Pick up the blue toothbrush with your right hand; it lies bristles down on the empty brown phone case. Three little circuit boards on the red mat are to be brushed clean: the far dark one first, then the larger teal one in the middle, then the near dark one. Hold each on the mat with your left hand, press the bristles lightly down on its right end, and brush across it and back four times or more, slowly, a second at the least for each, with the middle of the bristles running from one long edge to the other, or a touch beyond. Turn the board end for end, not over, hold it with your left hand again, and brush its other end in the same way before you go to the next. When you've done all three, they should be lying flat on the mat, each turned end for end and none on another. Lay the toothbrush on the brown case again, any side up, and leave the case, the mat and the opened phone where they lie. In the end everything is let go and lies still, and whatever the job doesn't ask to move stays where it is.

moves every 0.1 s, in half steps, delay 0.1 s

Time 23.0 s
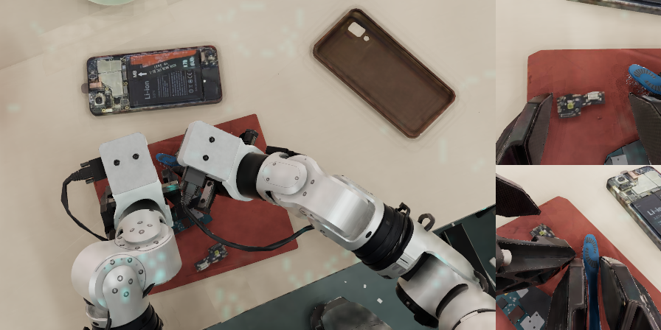C575 R481729314421555527533501594012e553710278 L471731310479578559594499535055e479711249

L491500505503478503500
L503494508504492502500
L506492507
L502490505
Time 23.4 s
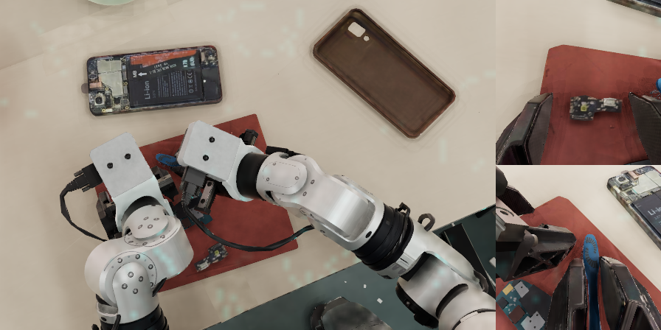C575 R481729314421555527533501594012e553710278 L470732310473578557590499543055e480712248

L502490505
L502490505
L502490505
L502492505
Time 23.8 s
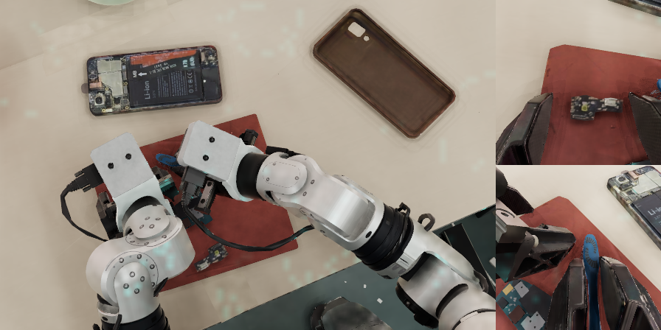C575 R481729314421555527533501594012e553710278 L469732310472577557590500544055e480712248

L500494504
L501496503
hold
hold
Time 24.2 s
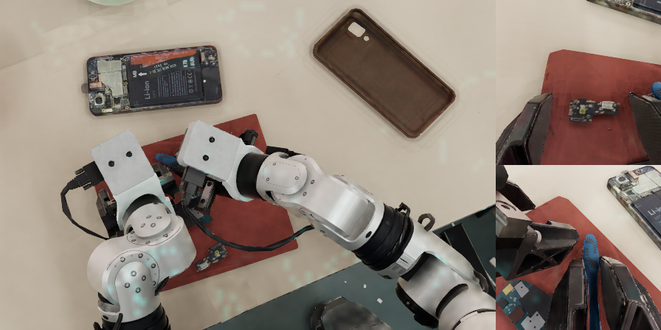C575 R481729314421555527533501594012e553710278 L470731310472577557590500544055e480712248

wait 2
L504502495500504500500
L508504490500506500500
L506510490
L505516493
L502520496
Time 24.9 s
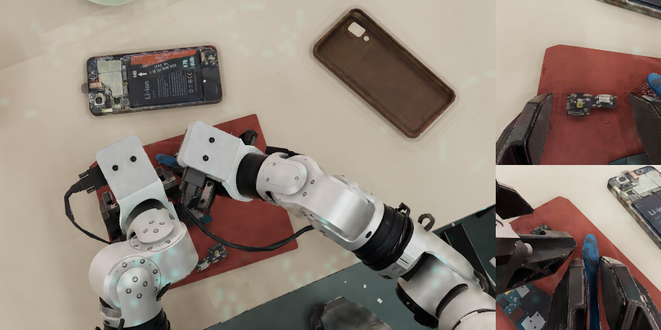C575 R481729314421555527533501594012e553710278 L471732309474577559591499541055e480712247

L494522498e482502486
L497516497e483500489
L499510497
L502508496
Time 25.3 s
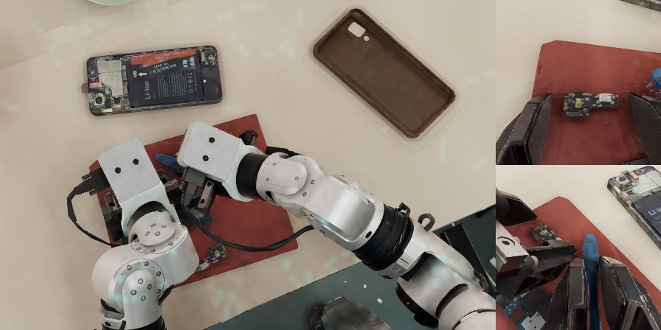C575 R481729314421555527533501594012e553710278 L471734310474576559591500541055e478712246

L497508497
L497506497
L497506497
L497504497
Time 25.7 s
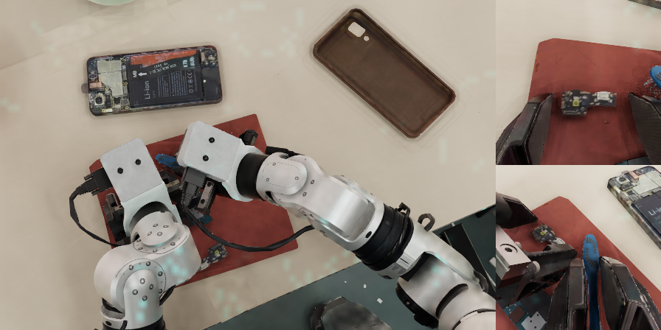C575 R481729314421555527533501594012e553710278 L471734309474577559591500541055e478712246

L497504497
L497504497
L497504497
L497504497
L499504497497500501489
L499502497497500501489
L499504497497500501487
L499502497498500499491
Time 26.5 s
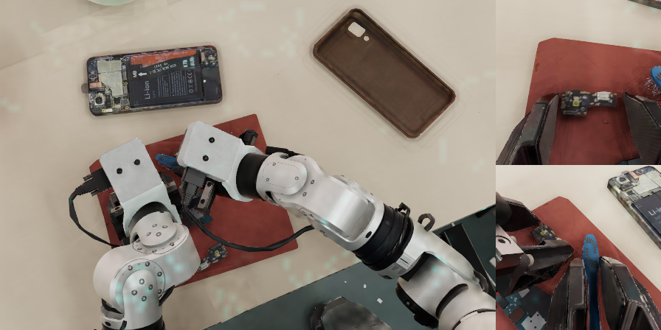C575 R481729314421555527533501594012e553710278 L471734309474577559591500541043e477713246

L499502497498500499485
L501502498498500499487
L501502498499500502489
L500502500499500502489
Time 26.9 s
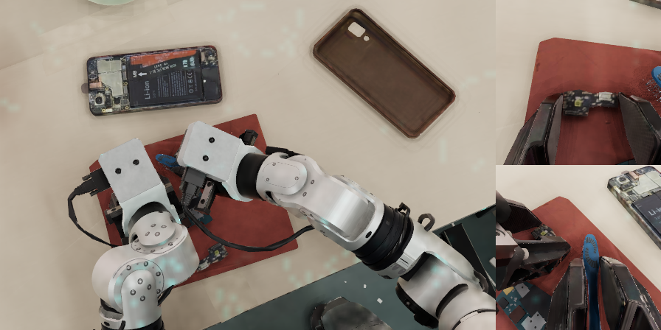C575 R481729314421555527533501594012e553710278 L471734309474577559591499541040e477712246

L500502500499502502489
L501492498
L501480498
L501474503500510500490
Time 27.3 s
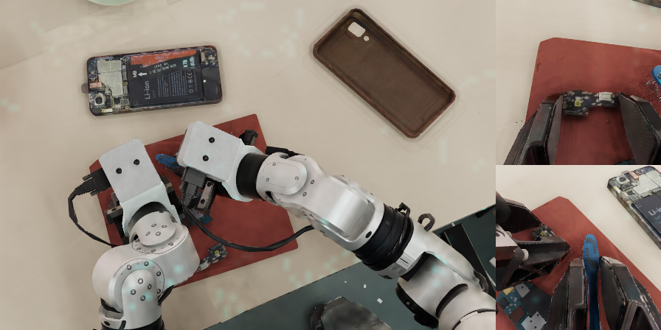C575 R481729314421555527533501594012e553710278 L471734308473578557591502541040e477712246

L503472508503518497490
L505474513505532498490
L504482512505544498490e427470489
L505486513505554498490e410456483
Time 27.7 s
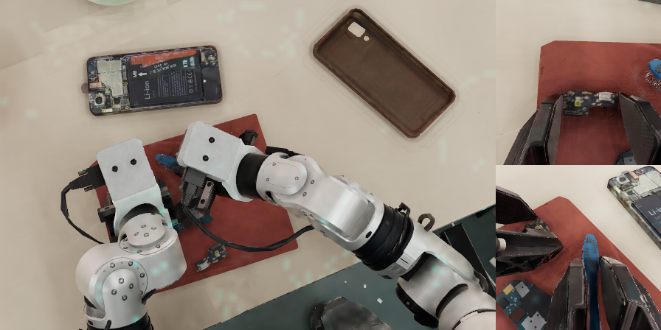C575 R481729314421555527533501594012e553710278 L469732308482578560597503526040e471709246

L516490513504562495490
L523490514506566491490
L510488513506564496490
L509486515507564499490
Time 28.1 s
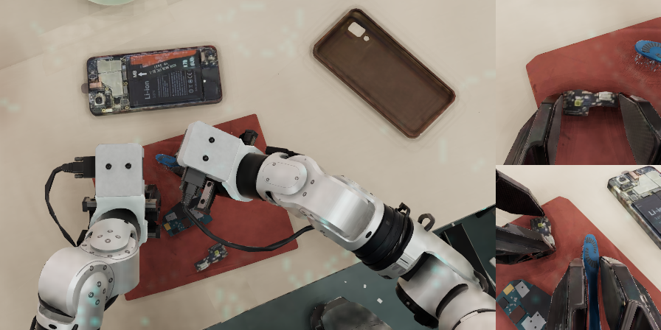C575 R481729314421555527533501594012e553710278 L471732308508579560599499487040e457700243

L509486515507564499490
L503486514507564499490
L501486513507564499490
L498486514509564499490
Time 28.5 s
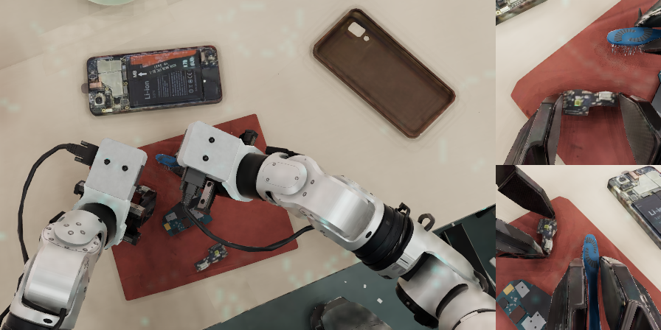C575 R481729314421555527533501594012e553710278 L472732308536578551584496447040e451690243

L495488511508564501490
L491488511507560503490
L492490510507556503490
L494492509508548501490
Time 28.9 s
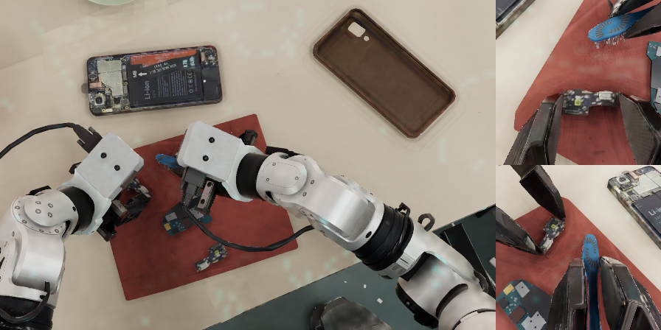C575 R481729314421555527533501594012e553710278 L472733308551578537564496423040e452687246

L492492510508540501490
L492490510508528501490
L492494510507520503490
L494498509506510502490
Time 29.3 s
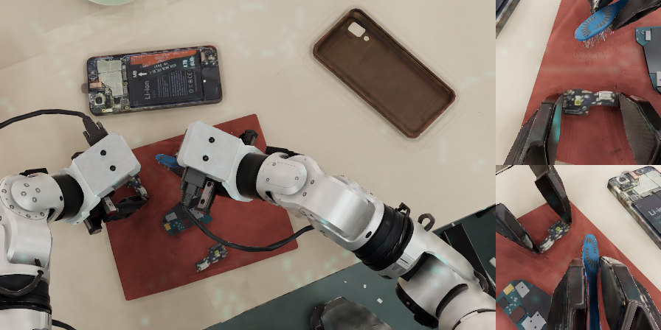C575 R481729314421555527533501594012e553710278 L472734308558576528548497412040e454688251

L495502507504504502490
L497502507
L497500507
L499496508503500503514
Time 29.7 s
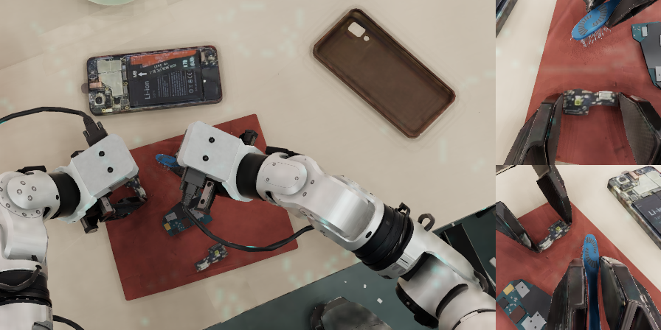C575 R481729314421555527533501594012e553710278 L472734308559576527545497411040e455688252

L499494508503500503514
L496478509503498503510
L495462511505498504500
L494462509506482502500
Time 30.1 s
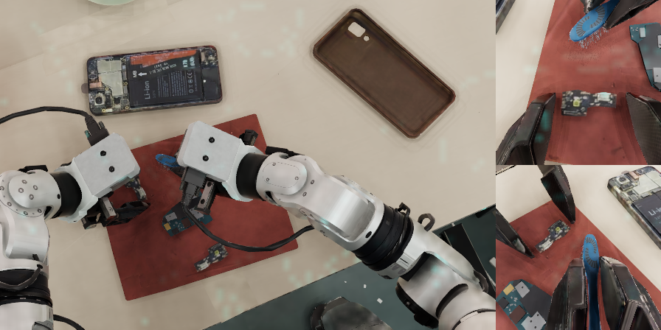C575 R481729314421555527533501594012e553710278 L471734308558577526546496411052e454687250

L494464509506468500500
L501468509507442499500
L501472509507424499500
L502472505507412499473
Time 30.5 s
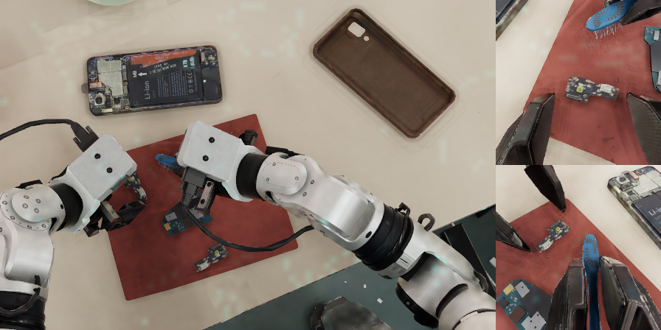C575 R481729314421555527533501594012e553710278 L469733307544579543572497431052e451688245

L502468505509410499473
L500466504508410501485e535574493
L502464505509410499500e567596515
L492464503510408502500
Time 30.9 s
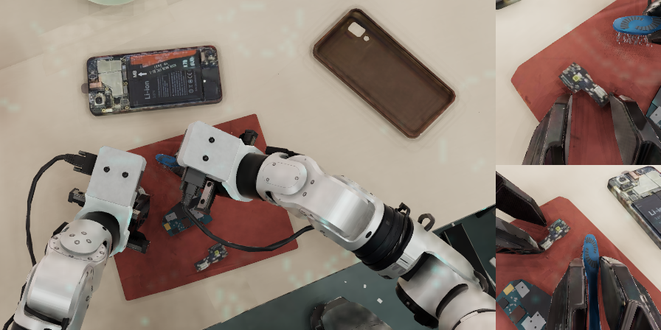C575 R481729314421555527533501594012e553710278 L473733307511579560599498486026e461701242

L477466499507404505500
L479476498507416505500
L476490496502424505500
L477500497502442505500e534512501
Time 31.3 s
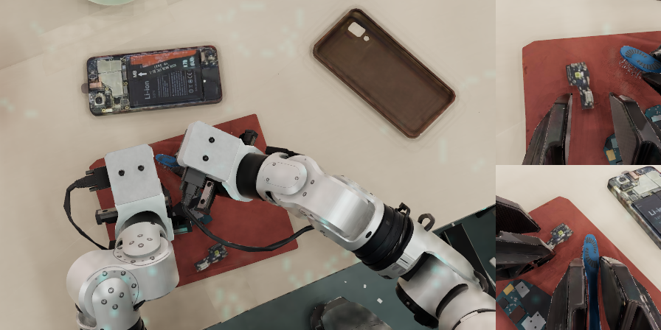C575 R481729314421555527533501594012e553710278 L473731306482578559596499529026e476712246

L490502503503456503500e518506499
L492500503505476504500
L501494507506490502500
L501490509
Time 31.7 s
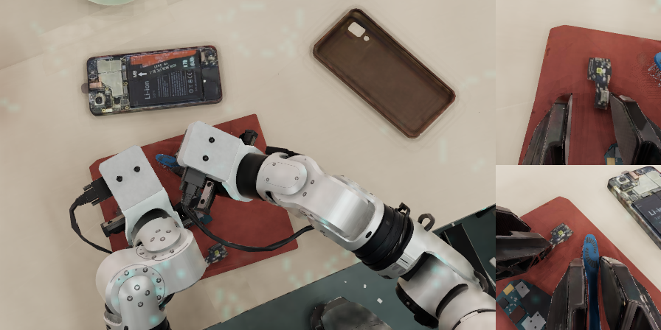C575 R481729314421555527533501594012e553710278 L471733306471578555589501546026e480713246

L501488509
L501488509
L501488509
L501490507
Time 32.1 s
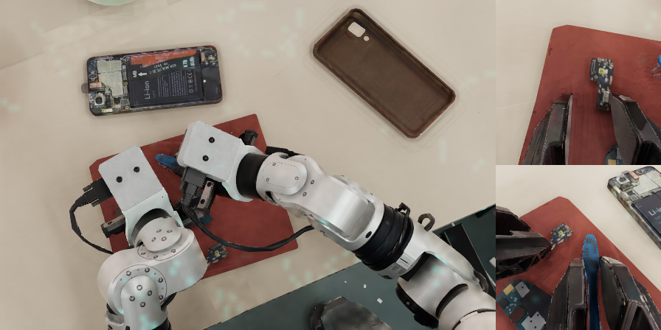C575 R481729314421555527533501594012e553710278 L471732306470578555588501547026e480713246

L502492505
L501496503
hold
hold
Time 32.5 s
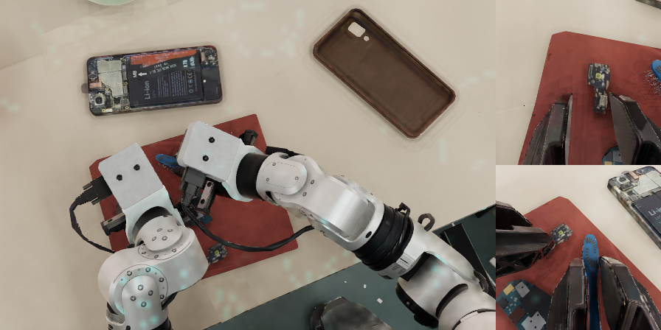C575 R481729314421555527533501594012e553710278 L471731307470577556588500547026e480713246

hold
L504500502500506500500
L508502501498510499500
L510502502498514499500
L511504500499514497500
L509510499499510497500
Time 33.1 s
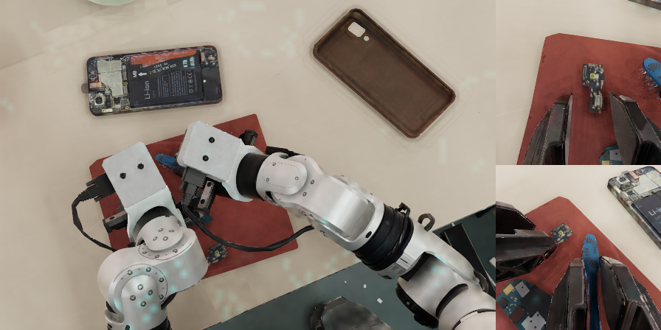C575 R481729314421555527533501594012e553710278 L473731307474577558591500541026e479713246

L507514499
L502520496
L497522497
L495516496
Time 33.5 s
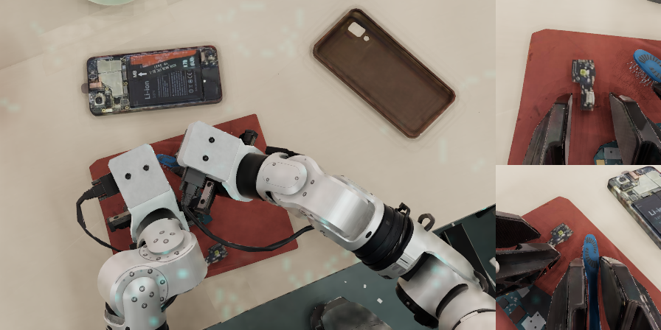C575 R481729314421555527533501594012e553710278 L474734308476577559592499539026e478713245

L497510497
L495508496
L495506496
L495506496
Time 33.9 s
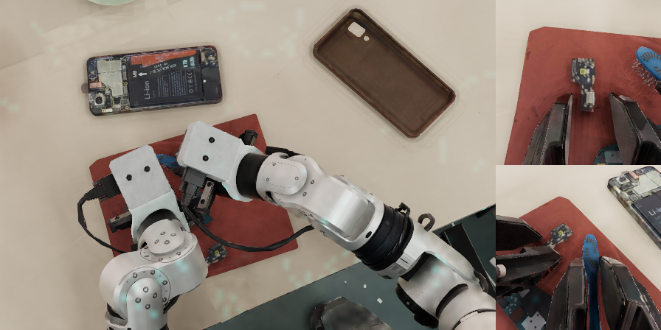C575 R481729314421555527533501594012e553710278 L474734308476577559592499539026e478713244

L495508496
L497506497
L497506497
L497506497497498501489
L497506497497500501489
L502506496498500499488
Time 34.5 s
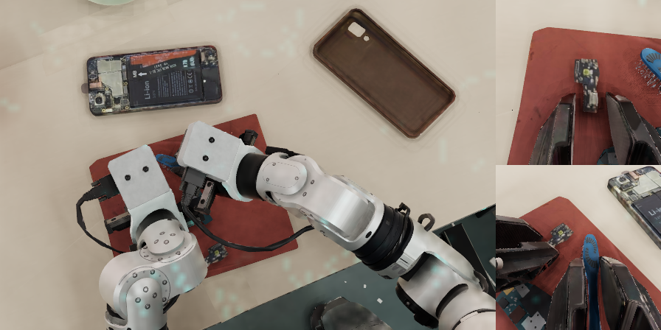C575 R481729314421555527533501594012e553710278 L473734308474577559592501540017e478713244

L505506498499502497492
L507506499499502497486
L509506499499502497488
L509506499499502497490
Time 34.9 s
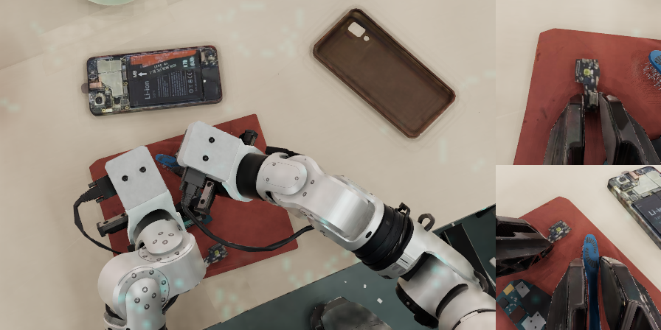C575 R481729314421555527533501594012e553710278 L472734307473576559591501541011e478713244

L507506499499502497490
L507506499499502497490
L507494499
L509480499
L507476499499512497490
L507474505502522496490
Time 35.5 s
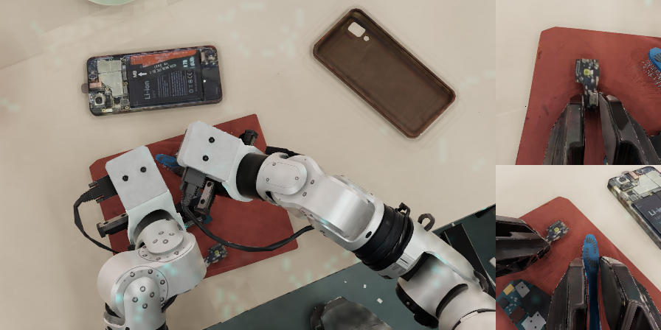C575 R481729314421555527533501594012e553710278 L473732307475577558593501537011e476712245

L503482503502538496490
L501490503502548496490e422470485
L500494500502560496490e400454474
L508494501502568494490
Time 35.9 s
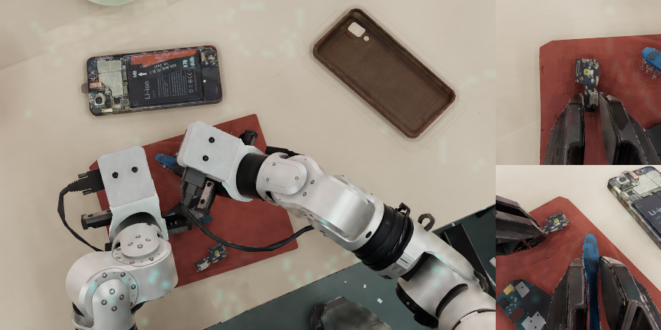C575 R481729314421555527533501594012e553710278 L471731306494578562600501508011e465706243

L514496503502570494490
L502496505503568497490
L500494506503568497490
L495494507503568497490
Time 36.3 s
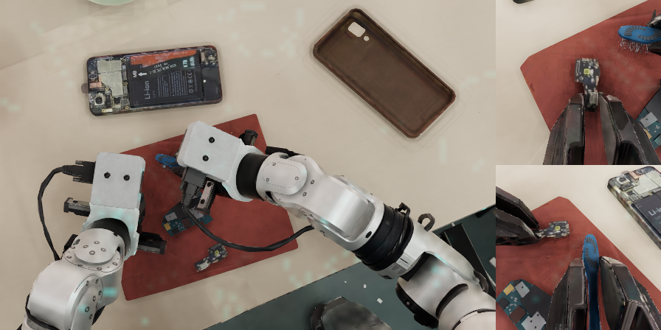C575 R481729314421555527533501594012e553710278 L471731306519578560596499471011e453696239

L493496506503568499490
L489498506503566499490
L486498507504562502490
L483498506504556502490
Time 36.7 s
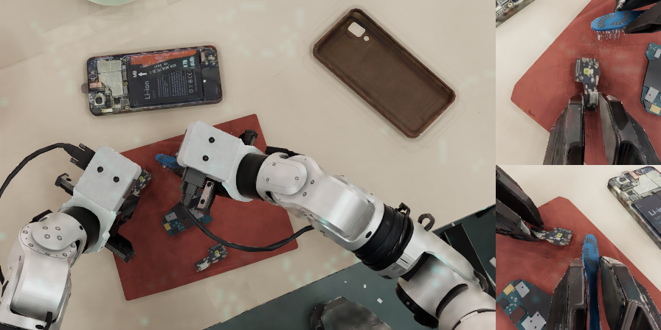C575 R481729314421555527533501594012e553710278 L471732305543577546576497435011e450689240

R496500498 L483498506506546502490
R491500494 L486500507504538500490
R483500489 L487498510504526500490
R477502486 L489498511506518500490
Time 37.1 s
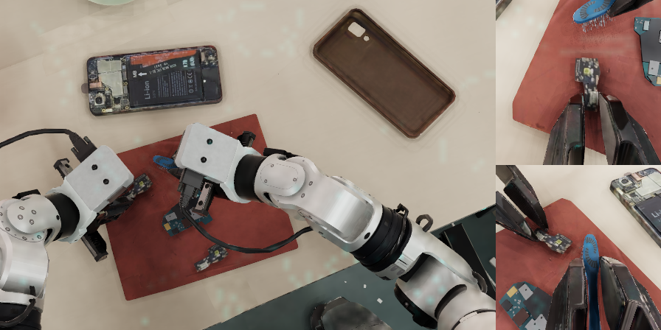C575 R479728312420554526532502595012e551710277 L469734305554577533555497417011e451688245

R481502488 L490498509506508500490
R488504493 L492502510
R494504498 L494502509
R496504498 L494500509
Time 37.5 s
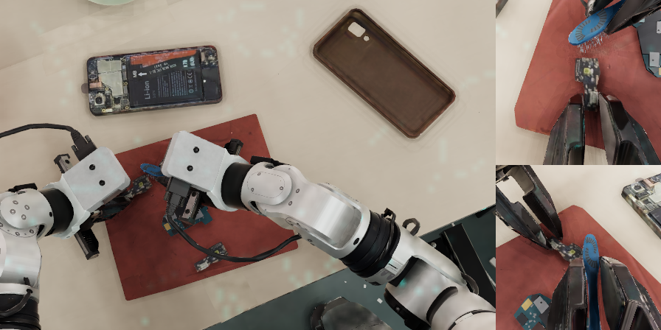C575 R477728311420554526532502595012e549710277 L469734305556576532551498414011e452688246

L494500509502494501490
L494500509502494501490
L494500509502494501490
L494500509502494501490
L494500509502494501490
L494500509502494501490
R499504493501498498490 L494500509
R497506486 L494500509502494501490
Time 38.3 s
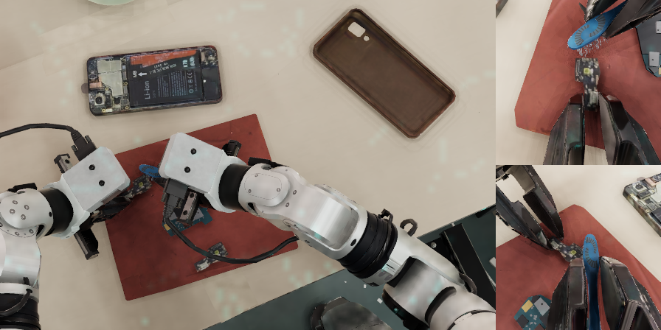C575 R477729310421555526532501595012e549710276 L469734305556576532551498414011e452688246

R497508481500496500490 L494500509502494501490
R498508478 L494500509
R498508480 L494500509
R499512487 L494500509
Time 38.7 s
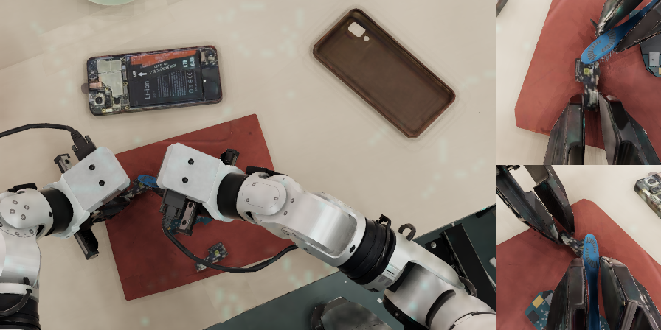C575 R476731308421555525531501595012e549711275 L469734305556576532551498414011e452688246

R499516493 L494500509
R501520498 L494500509
R504518500 L494500509
R506514500 L494500509
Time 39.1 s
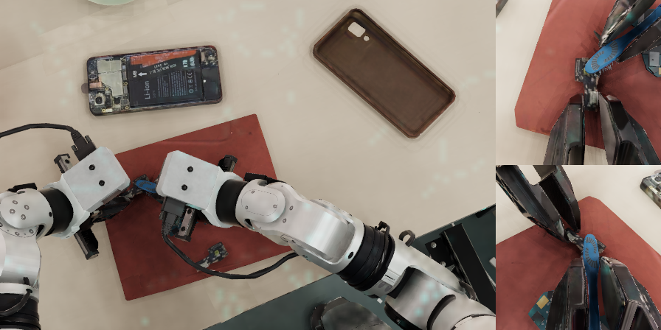C575 R475732307419553526531500595012e549712275 L469734305556576532551498414011e452688246

R504514506 L494500509
R498512510 L494500509
R496512516 L494500509
R497514518 L494500509502494501490
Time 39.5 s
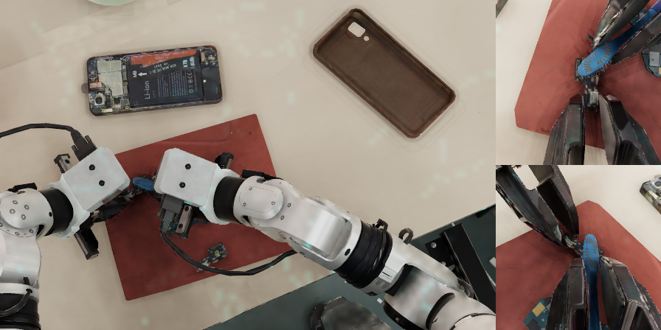C575 R474732309419553525530500596012e549711275 L469734305556576532551498414011e452688246

R496514520 L494500509
R497512518 L494500509
R498512514 L494500509
R501512509 L494500509
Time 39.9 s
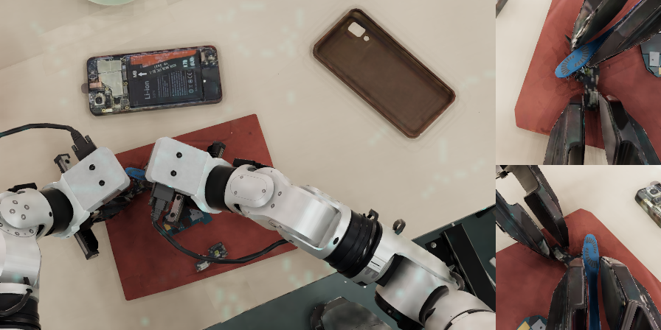C575 R472732312419553525530500596012e546710277 L469734305556576532551498414011e452688246

R505510504 L494500509502494501490
R507510499 L494500509
R513510490 L494500509
R517510485 L494500509
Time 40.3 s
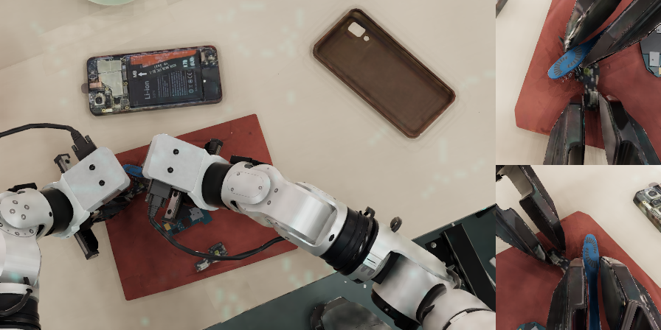C575 R472732311419553526530500595012e547710277 L469734305556576532551498414010e452688246

R519510480 L494500509
R520510478 L494500509
R518510477 L494500509
R517510479 L494500509502494501490
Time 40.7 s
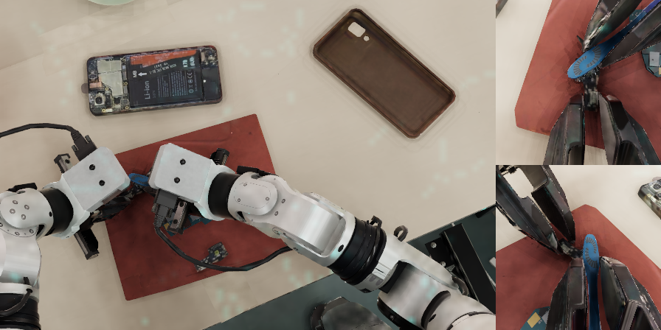C575 R474732308419553526531500595012e548711275 L469734305556576532551498414010e452688246

R515510485 L494500509502494501490
R515512491 L494500509
R512512496 L494500509
R509512499 L494500509
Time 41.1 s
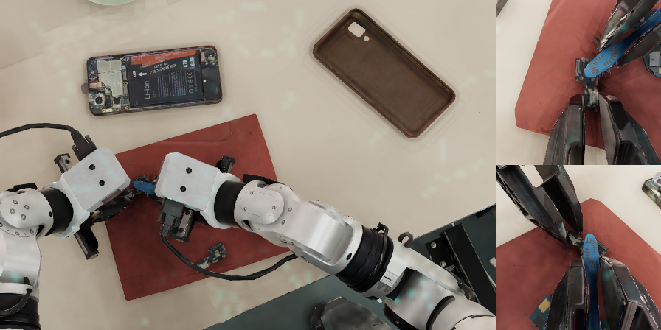C575 R475732307419553526530500595012e549712274 L469734305556576532551498414010e452688246

R504512506 L494500509
R499512513 L494500509502494501490
R495512517 L494500509502494501490
R496512520 L494500509
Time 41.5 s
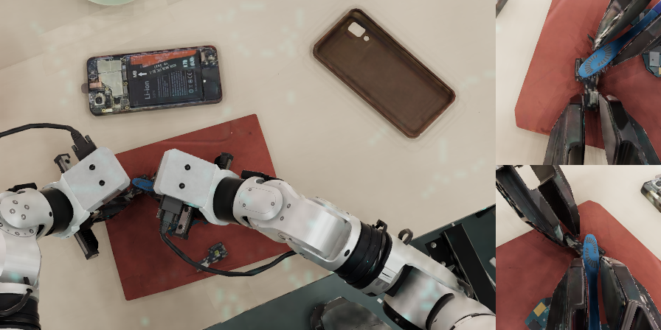C575 R474732309419553525529500596012e548711275 L469734305556576532551498414010e452688246

R496512520 L494500509502494501490
R497512518 L494500509502494501490
R499512513 L494500509
R501510509 L494500509
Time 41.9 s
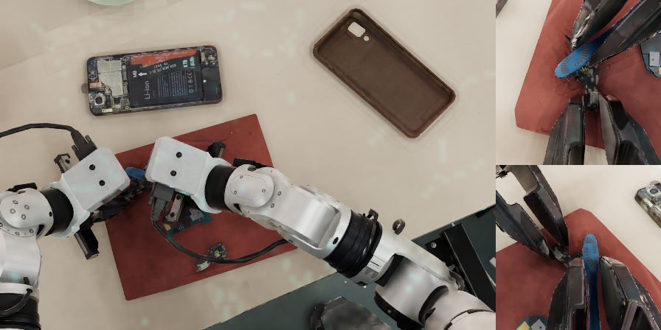C575 R472732312419553525530500596012e546710277 L469734305556576532551498414010e452688246

R505510504 L494500509
R507510499 L494500509502494501490
R512510492 L494500509
R517510485 L494500509502494501490
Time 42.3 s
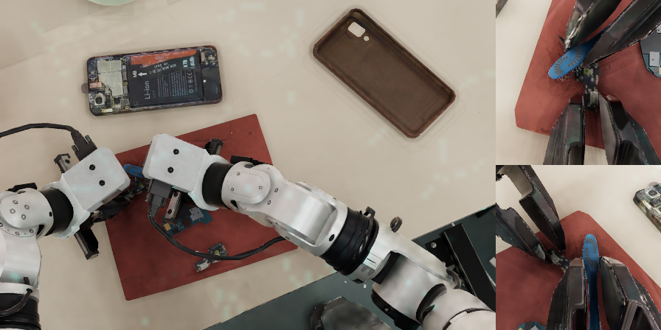C575 R472732311419553526530500595012e547710277 L469734305556576532551498414010e452688246

R519510480 L494500509502494501490
R518510477 L494500509502494501490
R518510477 L494500509502494501490
R517510479 L494500509
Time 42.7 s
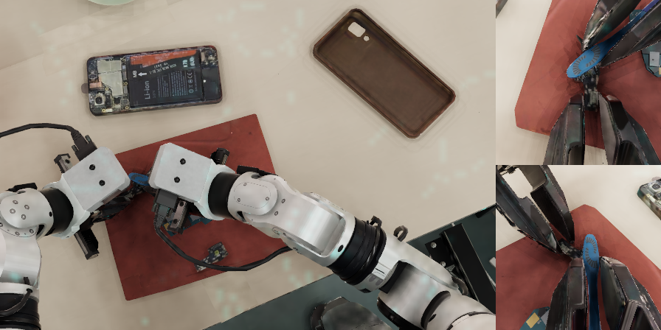C575 R474732308419553526531500595012e548711275 L469734305556576532551498414010e452688246

R515510485 L494500509
R515512489 L494500509502494501490
R512512496 L494500509502494501490
R509512499 L494500509
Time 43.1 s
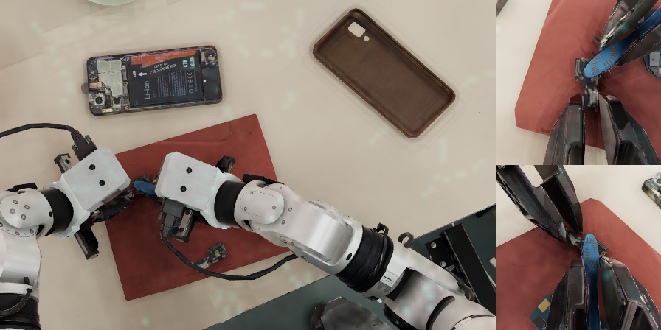C575 R475732307419553526530500595012e549712274 L469734305556576532551498414010e452688246

R504512506 L494500509502494501490
R499512513 L494500509502494501490
R495512517 L494500509
R496512520 L494500509502494501490
